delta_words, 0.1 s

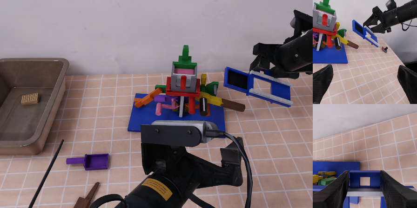R 242 396 475, -28 82 50, 93 36 -6, 44. L 74 357 244, 58 28 76, 78 -47 -42, 100. Camera 543, -2 73 68, 100 3 0

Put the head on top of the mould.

R left 48 up 34 near 26 tipaway 3 ccw 2 tipleft 11 close 11 L right 0
